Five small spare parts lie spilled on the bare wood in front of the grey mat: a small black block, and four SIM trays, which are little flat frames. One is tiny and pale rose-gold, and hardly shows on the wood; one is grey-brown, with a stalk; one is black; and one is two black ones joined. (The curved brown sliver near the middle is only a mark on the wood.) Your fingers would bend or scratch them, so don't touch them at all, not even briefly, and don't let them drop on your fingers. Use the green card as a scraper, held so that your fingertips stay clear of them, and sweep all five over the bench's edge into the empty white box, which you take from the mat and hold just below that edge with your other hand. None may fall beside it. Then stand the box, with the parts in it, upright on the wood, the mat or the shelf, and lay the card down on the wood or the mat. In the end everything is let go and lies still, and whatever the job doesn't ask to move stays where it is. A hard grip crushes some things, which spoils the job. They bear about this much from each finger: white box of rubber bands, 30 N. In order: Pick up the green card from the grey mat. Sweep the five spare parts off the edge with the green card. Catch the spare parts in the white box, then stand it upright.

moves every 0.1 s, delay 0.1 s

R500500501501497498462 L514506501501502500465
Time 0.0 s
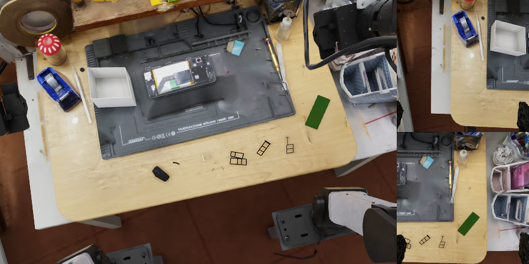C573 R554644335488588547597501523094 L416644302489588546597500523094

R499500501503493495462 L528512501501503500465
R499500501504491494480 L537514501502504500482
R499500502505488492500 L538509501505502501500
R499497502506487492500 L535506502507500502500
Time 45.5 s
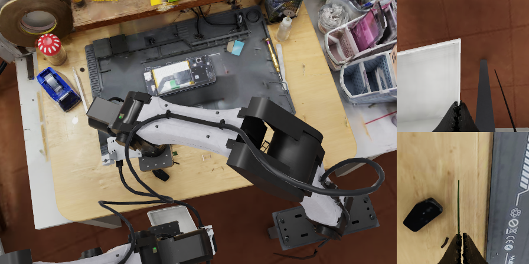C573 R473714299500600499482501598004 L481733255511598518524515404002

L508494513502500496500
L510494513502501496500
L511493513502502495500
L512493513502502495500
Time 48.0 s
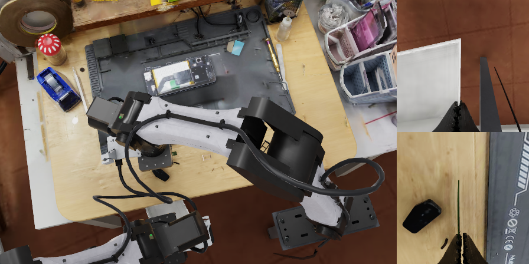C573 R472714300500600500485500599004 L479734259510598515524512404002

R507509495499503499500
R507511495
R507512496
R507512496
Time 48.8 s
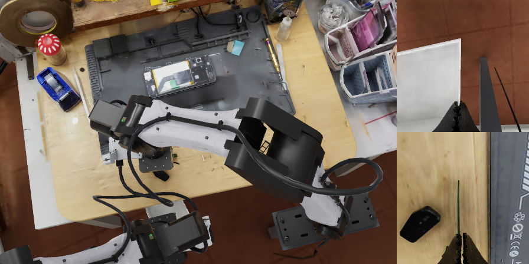C573 R473717299499600500488500599004 L479734259510598515524512404002

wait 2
R502501491500503500500
R505501482499506499500
R507501474499508499500
R510501470498509499500
R512501467497508499500
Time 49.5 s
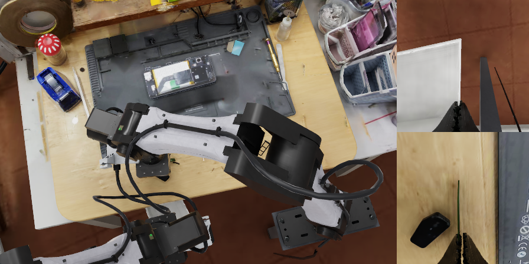C573 R471717295499600503493497600005 L479733259510598515524513404002

R513501466496507498500
R513501465496505498500
R513501464495503498500
R514501464493502498500
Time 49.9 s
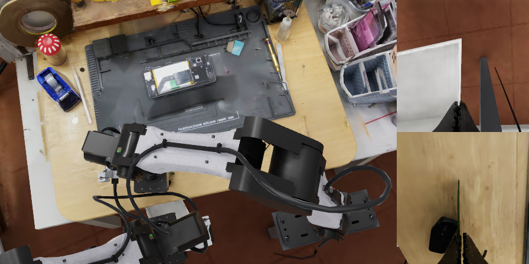C573 R471717289499600505497495600004 L479733259510598516524513404002

R514501464491502498500
R514501464487502498500
R514501463484502498500
R515501462482501497500
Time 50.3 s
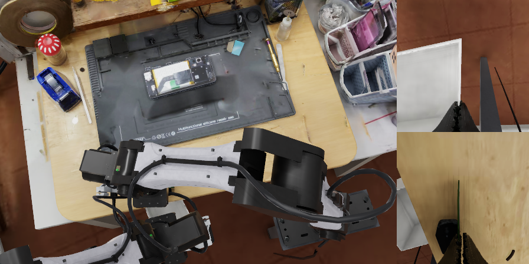C573 R471717281499600502498498600004 L479733259510598516524513404002

R515501461481501497500
R515501467483500497500
R516501473487500497500
R516489484490500496500
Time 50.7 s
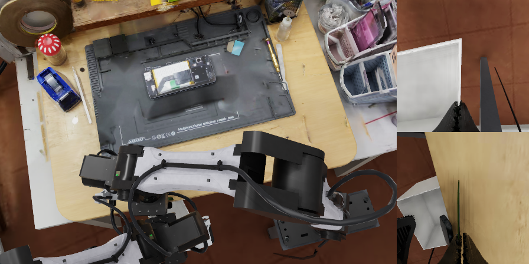C573 R471716275498600492498508600004 L479733259510598516524513404002

R516478492491500496500
R523476507494498497500
R528475520498496499500
R526477523499496500500
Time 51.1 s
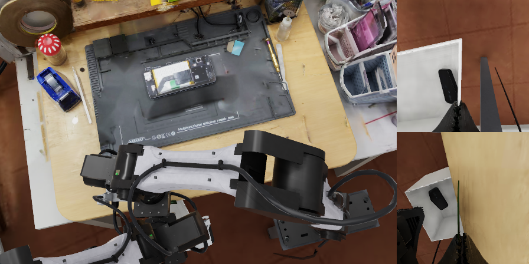C573 R473715275501599489499511599005 L479733259510598516525513404002

R532481527501494500500 L507500498501500498500
R537487529503492499500 L514500497503501496500
R541491531503491498500 L520500495504501495500
R540490536505491499500 L525500497503500494500
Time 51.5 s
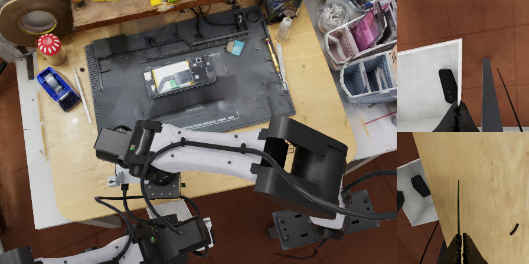C573 R480711285499600491496509600004 L481733259512597520523517404002

R538489537505490500500 L528499499501499495500
R537490535506490500500 L532496502500498495500
R535493534506490500500 L543492506499499494500
R531496531505490500500 L546491507499499494500
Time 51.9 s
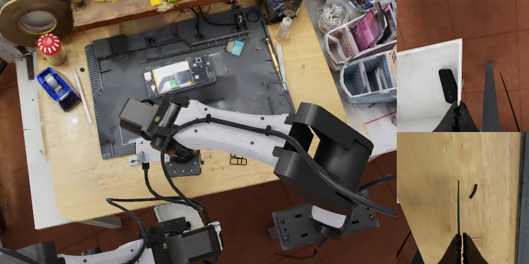C573 R490710297501600496492504600004 L487733259512597522524519405002

R524497523504491501500 L537494505498500495500
R517501517503492502500 L531496503498500496500
R513503511502494502500 L526497501497501498500
R511504509502495502500 L526497501497501498500
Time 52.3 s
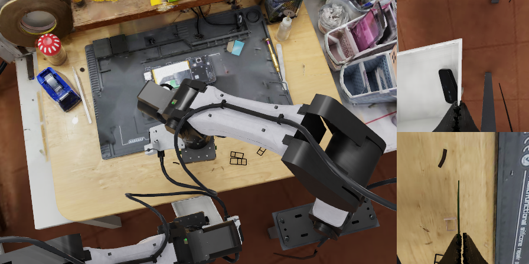C573 R495712303502600498487502599004 L497732262514596523525519405002

R510504509501496502500 L524497500497501498500
R509501506501497502500 L518499499497501499500
R508499503501498502500 L516499499497501499500
R507499501 L515500499497501499500
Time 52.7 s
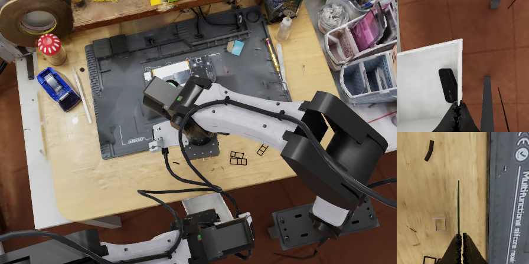C573 R496714305500600499486501599004 L502731263515596523526519405003

R508498500 L514500499497501499500
R508497500 L514500500497502499500
R508497500 L514500499497502499500
R508497499 L511500499497502499500
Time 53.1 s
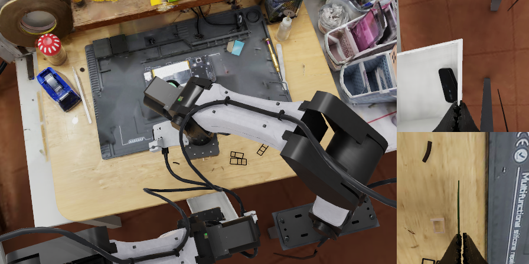C573 R496714305500600499486501599004 L504731264515596523526519405003

R508497499 L509500498497502499500
R508497499 L507500497497502500500
R508497499 L508500497497502499500
R508497499 L507500497497502499500
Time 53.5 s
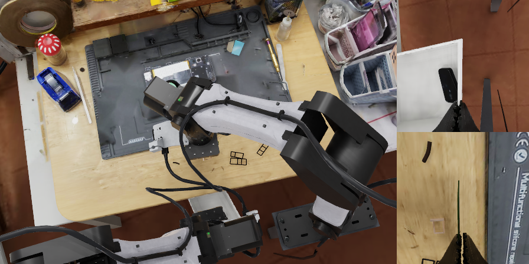C573 R496714305500600499485501599004 L505731264515596523526519405003

R507495500 L506500497497502500500
R503494501 L507500497497502500500
R502496501 L507500497497502500500
R502499500 L506500497497502499500
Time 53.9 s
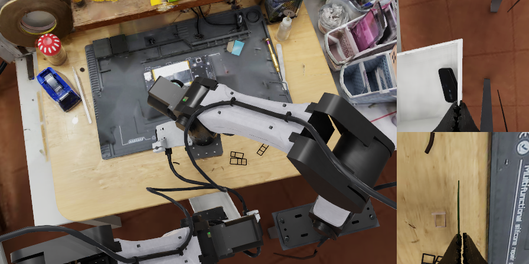C573 R498713305499600500485500599004 L505731264515596523526519405003

R502499500 L506500497497502499500
R502499500 L505500497497502500500
R502499500 L506500496497502499500
R502500499 L505500496497502500500
R502499499 L505500496497502500500
R502500499 L505500497497502500500
L505500497497502500500
L505500497497502500500
L505500497497502499500
L505500496497502499500
L505500496497502499500
L505500496497502500500
L505500497497502499500
L505500496497502499500
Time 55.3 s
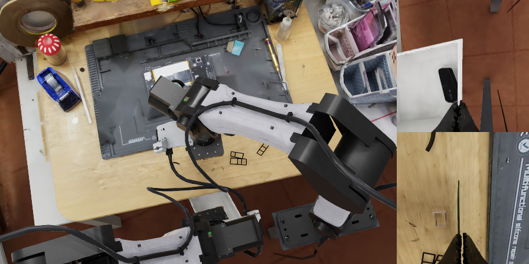C573 R498713305499600500484500599004 L505731264515596523526519405003

L505500496497502499500
L505500496497502499500
L505500499497502499500
L504500502497502499500
L504500502498502499500
L503500504498502500500
L503501507
L503501507
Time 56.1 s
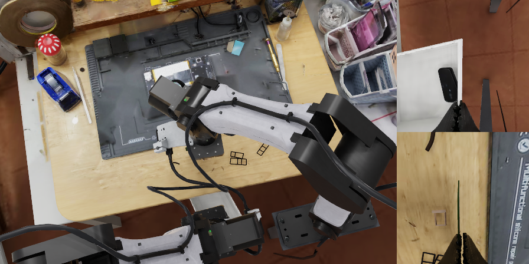C573 R498713305499600500484500599004 L506731264515596522527517405003

L500500500500500500500
L500500500
hold
hold
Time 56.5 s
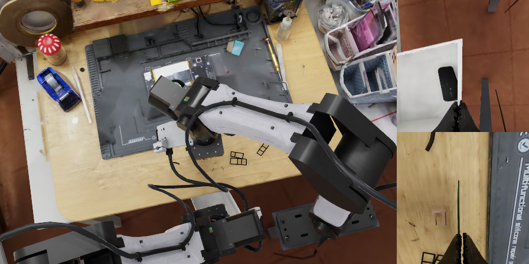C573 R498713305500600499484500599004 L506731265515597521526516405003

R501503500
R502505501
R502505501
R500506502
R497508502
R496507503
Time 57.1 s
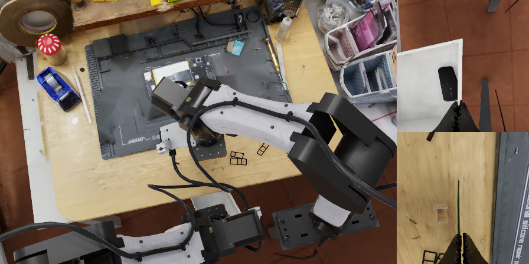C573 R500715304501600499484502599004 L506731265515597521526516405003

R495508503
R495509503
R496509503
R496511502
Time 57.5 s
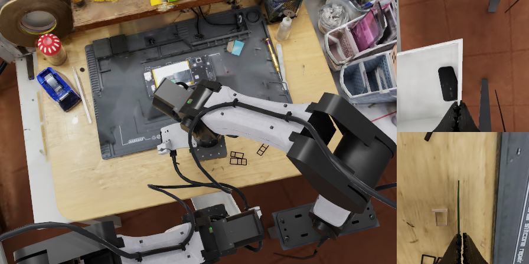C573 R500716304500600499484501599004 L506731265515597521527516405003

R496512502
R496512502
R496514502
R500500500
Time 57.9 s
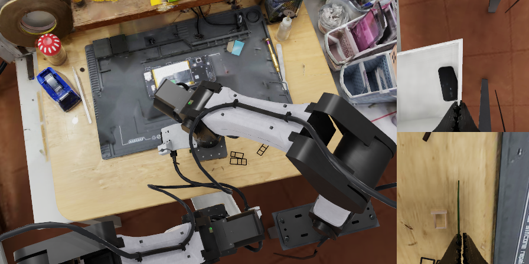C573 R500717304500600499484501599004 L506731265515597521527517405003

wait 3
R500501492
R502501484500499500500
R504501476
R504501471
R502501470
R502500472500502500500
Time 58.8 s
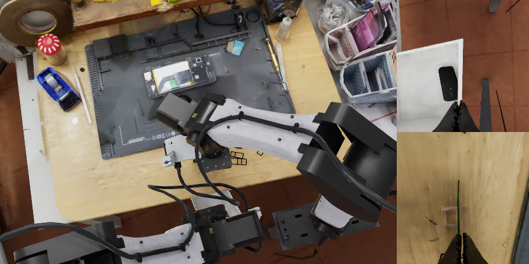C573 R502717297501600499481501598004 L506731265515596522526517405003

R501500473
R502500473501503501500
R503501472499503501500
R503500472498503501500
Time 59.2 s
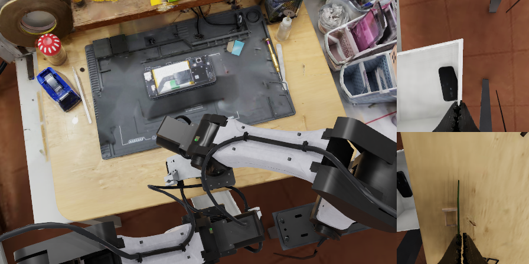C573 R504717288501600499479501598004 L506731265515596522526517405003

R502500474495504500500
R502501473491504499500
R503501470488504498500
R506501467485503496500
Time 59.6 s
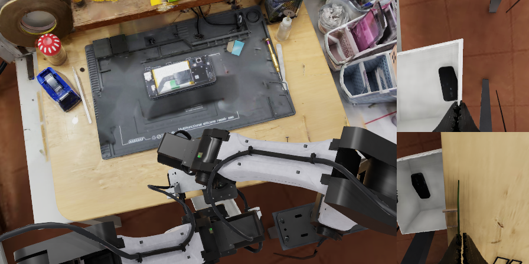C573 R504716283501600497480503598004 L506731265515596522526517405003

R507501472487503496500
R506501479490503496500
R505492488493502497500
R504482494495502497500
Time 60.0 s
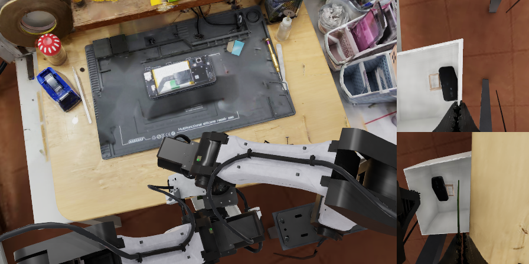C573 R505716278501599489481511598004 L506731265515596522526517405003

R505479500496509497500
R502477505498516499500
R504483509499523499500
R507488510499527498500
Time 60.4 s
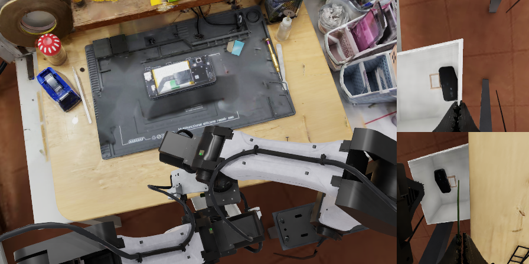C573 R507712280502599488490512599004 L506731265515596522526517405003

R507492511500528498500
R508494512501529498500
R509495512501529498500
R512497512501530497500
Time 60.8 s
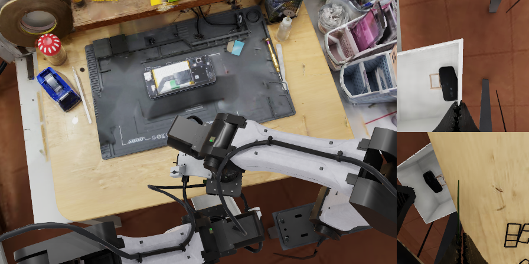C573 R508709285498599490516511598004 L506731265515596522526517405003

R514499512501530496500
R514500512501530496500
R514500513502530495500
R514500514502530495500
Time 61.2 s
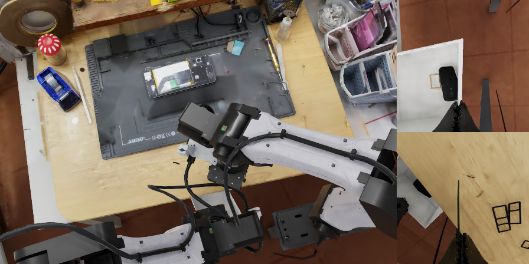C573 R511709289496600491542509590004 L506731265515596522526517405003

R514499514503530495500
R515499515503530496500
R515499514503530496500
R515500515503530496500
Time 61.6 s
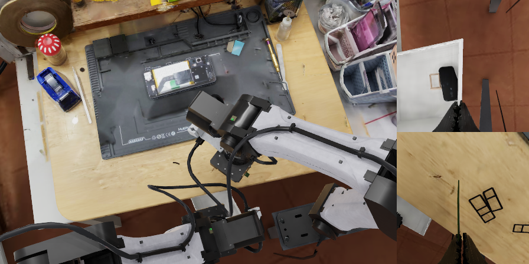C573 R514708294496600495565506576004 L506731265515596522526517405003

R514501515503530496500
R514501516503530496500
R513503516503527496500
R512505515502523497500
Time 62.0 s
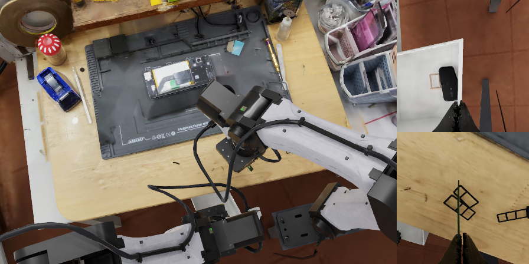C573 R518708299498600498583503556004 L506731265515596522526517405003

R509506512502517497500
R506508510502511498500
R503509509502507498500
R502510509502505499500
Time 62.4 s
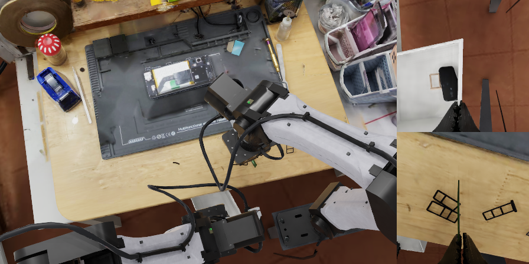C573 R520710301499600498589502546004 L506731265515596522526517405003

R502511510502504499500
R502512510502503499500
R501511510501502498500
R500510508
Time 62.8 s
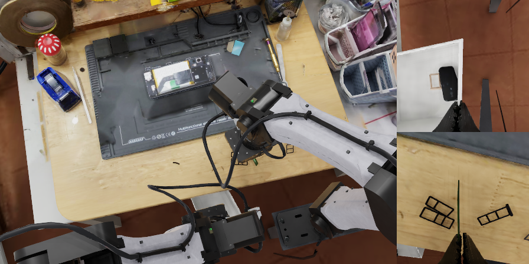C573 R521711302498600499590502543004 L506731265515596522526517405003

R499508507
R499506506
R499506505
R500506505
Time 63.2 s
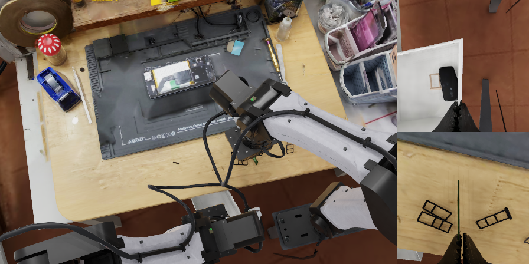C573 R521712303498600499591502543004 L506731265515596522526517405003

R500506505
R500506505
R500506505
R500506505
R500505504
R499502503
R499500502
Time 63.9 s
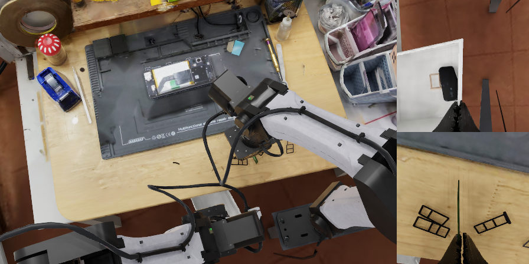C573 R522713304500600499591500543004 L506731265515596522526517405003

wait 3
R499503499
R500506499
R500506499
R501508497
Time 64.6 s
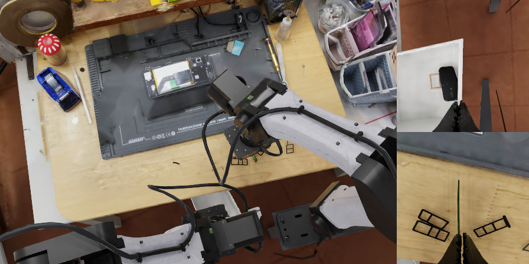C573 R521714304500600500591500543004 L506731265515596522526517405003

R501509497
R501508497
R501508497
R500509498
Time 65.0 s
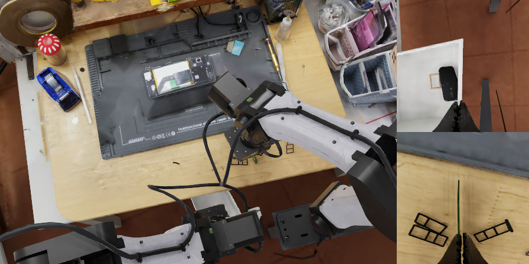C573 R521716304500600500591500543004 L506731265515596522526517405003

R501508498
R501509497
R501510497
R500500500
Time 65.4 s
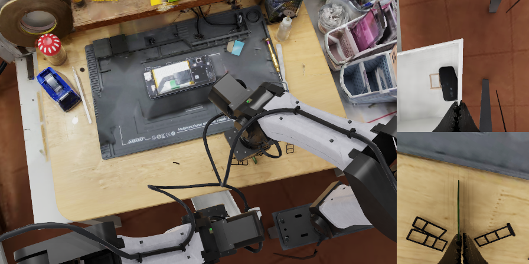C573 R522717304500600500591500543004 L506731265515596522526517405003

R500500500500500500500
R500499500
R499498501
R499497500
R499496500
R499495500
R500495500
R500494500
R500494500
R491493495
R482493491
R475493488
R471496487
R475498489499500500500
R479500490499496500500
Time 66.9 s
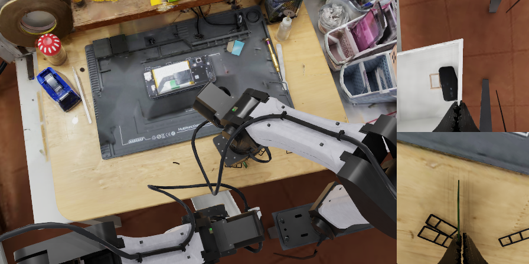C573 R514717301501600500588499547004 L506731265515596522526517405003

R482498492500489501500
R483500492500483501500
R484499491499478501500
R485499490499475501500
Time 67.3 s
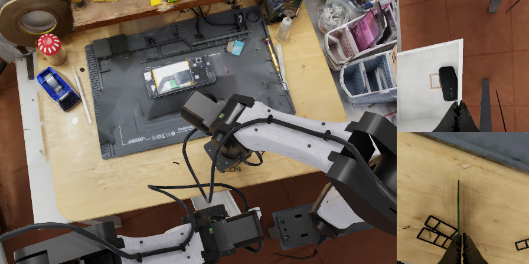C573 R511717299502600501582498557004 L506731265515596522526517405003

R486499489499473501500
R486501488499473501500
R487501488498472501500
R487502487498472501500
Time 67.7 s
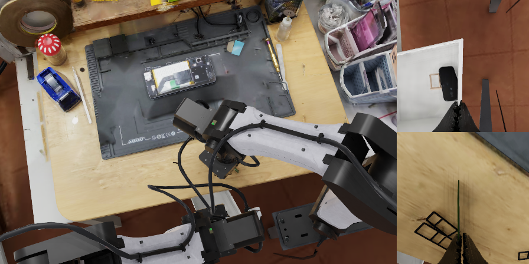C573 R508717297502600502566498576004 L506731265515596522526517405003

R488504486498472501500
R489503485498471501500
R490503484497471501500
R492503483497471501500
